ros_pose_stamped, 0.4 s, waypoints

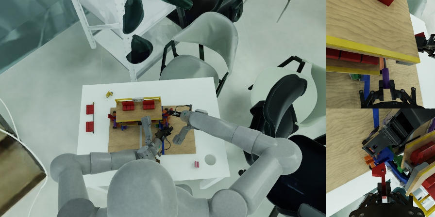R 501 -108 108, 48 42 -77, 4 87 50, 8. L 436 -77 43, 70 -40 -59, 0 -83 56, 13. Camera 18 -35 1278, 40 -2 -92, -7 -100 -1
right_pose: {position: {x: 0.5006, y: -0.1080, z: 0.1081}, orientation: {x: 0.081, y: 0.937, z: 0.244, w: 0.238}}
right_gripper: {position: 0.0077}
left_pose: {position: {x: 0.4358, y: -0.0771, z: 0.0432}, orientation: {x: 0.884, y: 0.110, z: 0.364, w: 0.272}}
left_gripper: {position: 0.0126}

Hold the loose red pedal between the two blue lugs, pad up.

right_pose: {position: {x: 0.5030, y: -0.1030, z: 0.1027}, orientation: {x: 0.071, y: 0.935, z: 0.246, w: 0.244}}
right_gripper: {position: 0.0000}
left_pose: {position: {x: 0.4359, y: -0.0773, z: 0.0434}, orientation: {x: 0.884, y: 0.110, z: 0.364, w: 0.272}}
left_gripper: {position: 0.0000}
